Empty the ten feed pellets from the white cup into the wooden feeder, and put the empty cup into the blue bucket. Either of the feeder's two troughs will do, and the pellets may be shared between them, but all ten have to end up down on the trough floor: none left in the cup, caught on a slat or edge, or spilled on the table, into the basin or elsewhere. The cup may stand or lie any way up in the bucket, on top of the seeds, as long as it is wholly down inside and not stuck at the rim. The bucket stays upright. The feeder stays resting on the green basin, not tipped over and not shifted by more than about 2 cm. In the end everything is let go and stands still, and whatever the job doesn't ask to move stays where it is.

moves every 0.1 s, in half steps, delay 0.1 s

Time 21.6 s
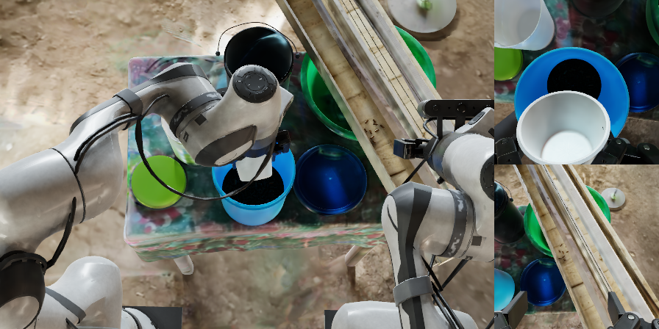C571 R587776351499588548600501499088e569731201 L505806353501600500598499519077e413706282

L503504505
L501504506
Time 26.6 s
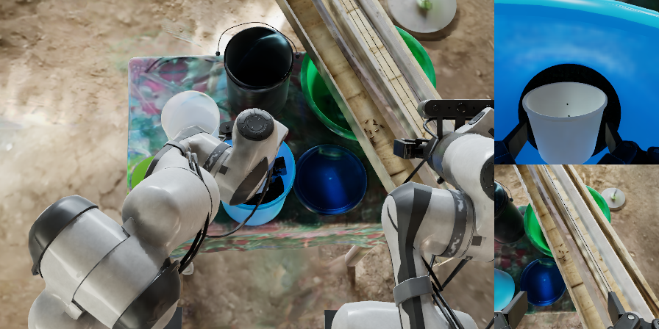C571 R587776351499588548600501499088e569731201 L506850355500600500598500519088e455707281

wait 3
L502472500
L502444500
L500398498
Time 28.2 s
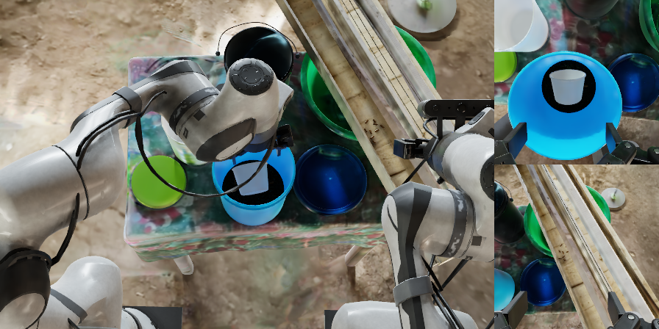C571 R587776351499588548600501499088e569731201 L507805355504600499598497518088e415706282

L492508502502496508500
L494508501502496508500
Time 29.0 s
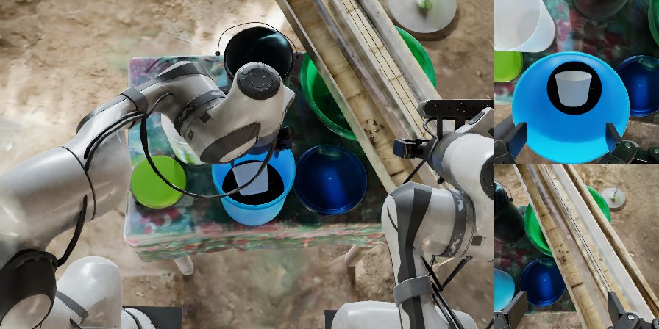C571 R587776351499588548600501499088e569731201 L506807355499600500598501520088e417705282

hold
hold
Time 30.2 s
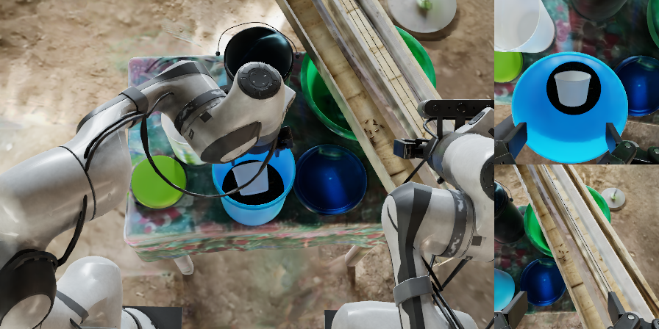C571 R587776351499588548600501499088e569731201 L506807355500600500598500520088e417705282

hold
hold
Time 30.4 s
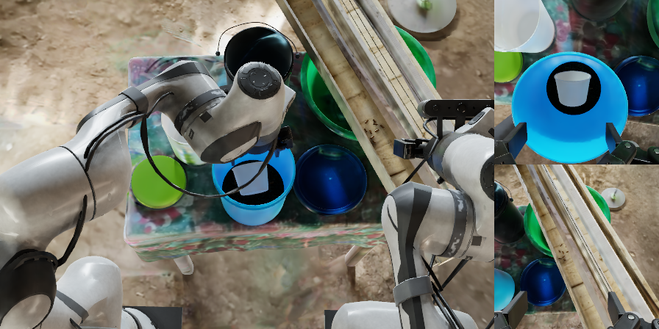C571 R587776351499588548600501499088e569731201 L506807355500600500598500520088e417705282

done
